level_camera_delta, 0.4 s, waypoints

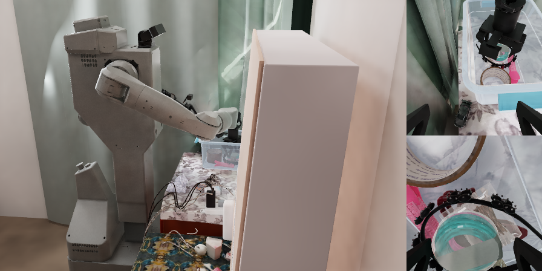R 161 807 1936, 0 100 0, 62 0 78, 80. L -46 647 2055, 83 53 -16, -20 1 -98, 89. Camera 873, 0 34 94, 100 0 0

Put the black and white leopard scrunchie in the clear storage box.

R478386464499468499502 L500500500500500500499
